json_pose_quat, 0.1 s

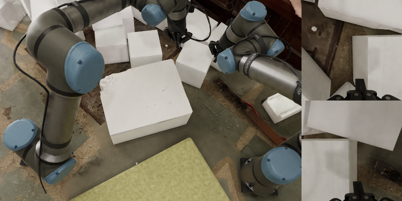R 449 -240 163, 6 16 -99, -32 -93 -17, 0. L 505 -73 164, -6 -17 -98, -33 -93 18, 0. Camera -253 -13 1106, 44 3 -90, 11 -99 2
{"right": {"position": [0.449, -0.240, 0.163], "rotation": [0.084, -0.983, 0.163, -0.018], "gripper": 0.000}, "left": {"position": [0.505, -0.073, 0.164], "rotation": [0.088, 0.982, -0.167, -0.014], "gripper": 0.000}}

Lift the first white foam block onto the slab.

{"right": {"position": [0.449, -0.241, 0.159], "rotation": [0.083, -0.983, 0.163, -0.017]}, "left": {"position": [0.506, -0.074, 0.159]}}
